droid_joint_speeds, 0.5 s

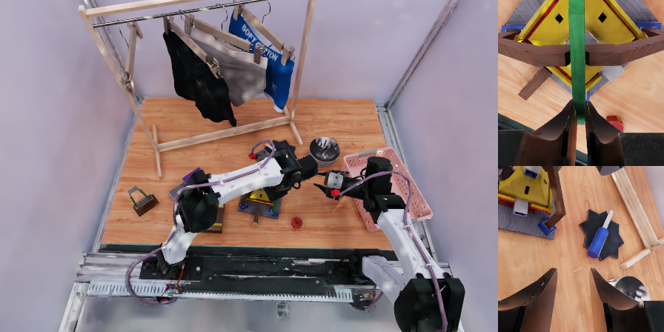R joints 2 53 34 -17 -57 -68, 257 -171 172, 40 86 -32, 82 -18 55, 30. L joints -61 119 108 -81 -25 -95, 227 -20 111, 35 24 -91, 55 -84 -1, 8. Camera -165 40 956, 51 2 -86, 2 -100 -1

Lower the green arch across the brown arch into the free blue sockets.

[0.00, 0.00, 0.00, 0.00, 0.00, 0.00, 0.66, 0.00, 0.01, 0.02, -0.02, 0.00, 0.00, 0.70]
